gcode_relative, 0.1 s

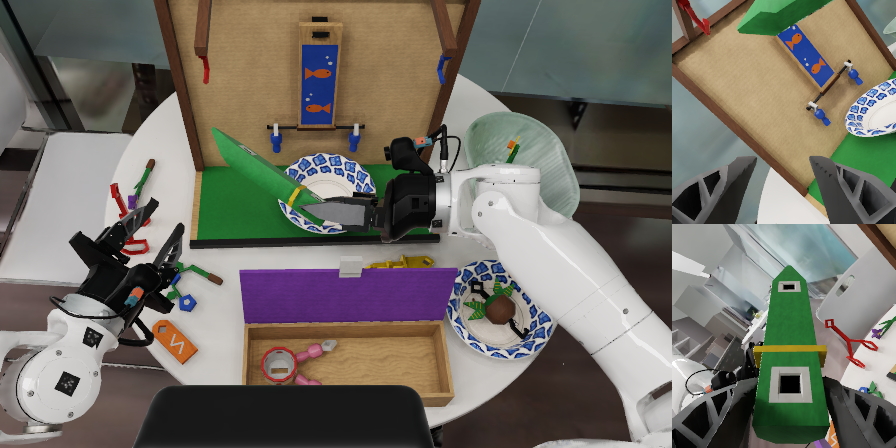R 400 -27 262, 19 97 -12, 63 -21 -74, 35. L 418 165 208, 92 -40 -6, -33 -67 -66, 35. Camera 3 -3 847, 53 -8 -84, -6 -100 6

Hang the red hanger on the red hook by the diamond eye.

T1 G91 G1 X5.0 Y-0.5 Z-5.7 A-1.6 B-3.4 C1.9 S0.0
T2 G91 G1 X3.3 Y6.5 Z-5.5 A-2.5 B2.1 C2.6 S28.9
